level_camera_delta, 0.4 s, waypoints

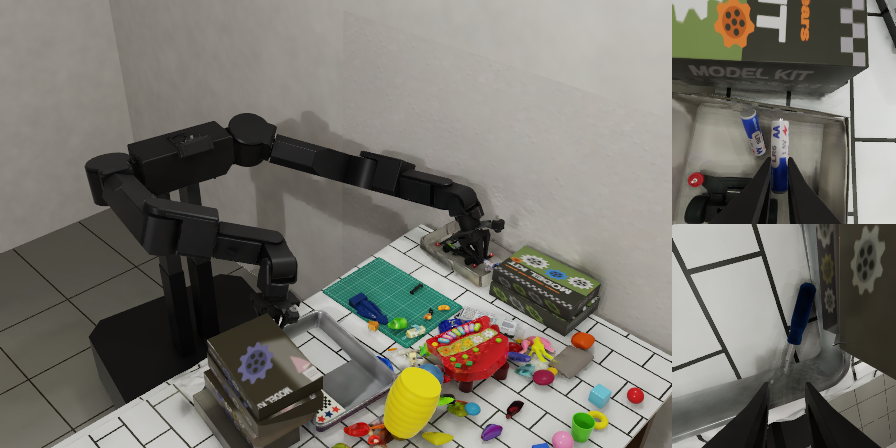R -152 1160 1245, -14 96 -26, -87 -24 -43, 27. L 394 1173 1550, 34 85 -40, -70 -4 -71, 12. Base. Camera 1225, 0 56 83, 100 0 0

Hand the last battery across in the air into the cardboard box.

R499500498500500500501 L501512502502499498494 B500500500
